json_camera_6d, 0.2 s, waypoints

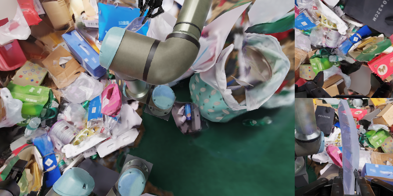R -22 -361 739, -52 64 57, -77 -64 2, 19. L -446 272 546, -44 7 90, -34 91 -24, 87. Camera 1308, 0 -22 -98
{"right": {"position": [-0.022, -0.361, 0.739], "rotation": [-0.377, 0.429, -0.821, -0.769, -0.638, 0.019], "gripper": 0.019}, "left": {"position": [-0.446, 0.272, 0.546], "rotation": [0.832, 0.411, 0.374, -0.343, 0.909, -0.237], "gripper": 0.087}}

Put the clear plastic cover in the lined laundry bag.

{"right": {"position": [0.055, -0.385, 0.733], "rotation": [-0.527, 0.322, -0.786, -0.693, -0.698, 0.179], "gripper": 0.000}, "left": {"position": [-0.446, 0.272, 0.546], "rotation": [0.832, 0.411, 0.374, -0.343, 0.909, -0.237], "gripper": 0.087}}
